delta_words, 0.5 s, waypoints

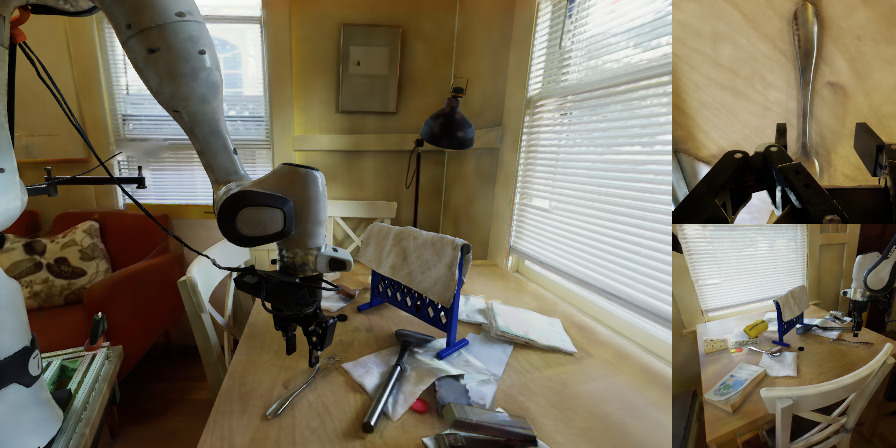R -60 366 540, -1 100 0, -80 0 60, 54. Camera 430, 0 21 98, 100 -1 0

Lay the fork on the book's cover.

R right 6 down 52 near 2 tipaway 0 close 1
